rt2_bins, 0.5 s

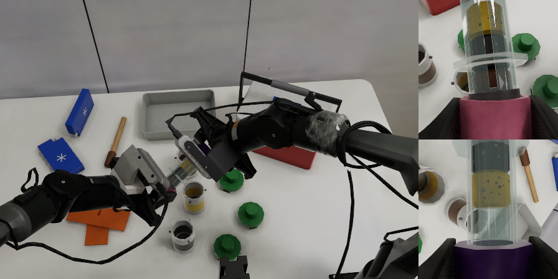R 257 -4 231, 35 50 -79, 54 59 60, 46. L 203 80 198, 33 -70 -63, -88 -48 7, 42. Camera -211 34 919, 58 -6 -81, -10 -99 0

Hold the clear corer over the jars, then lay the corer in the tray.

0 137 121 130 124 121 125 255 124 133 120 134 130 126 255
